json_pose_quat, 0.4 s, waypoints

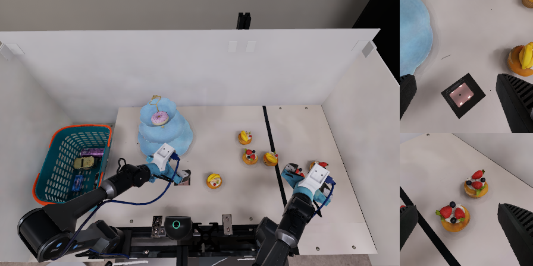R 183 -439 164, 62 -53 -58, -65 -76 0, 93. L 256 50 106, 45 -49 -75, -62 -77 13, 92. Camera -93 -30 935, 52 -1 -85, -2 -100 1
{"right": {"position": [0.183, -0.439, 0.164], "rotation": [0.160, 0.834, -0.306, 0.431], "gripper": 0.093}, "left": {"position": [0.256, 0.050, 0.106], "rotation": [0.174, 0.889, -0.290, 0.307], "gripper": 0.092}}

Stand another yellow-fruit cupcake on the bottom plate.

{"right": {"gripper": 0.094}, "left": {"position": [0.219, -0.084, 0.110], "rotation": [0.275, 0.734, -0.437, 0.440], "gripper": 0.093}}
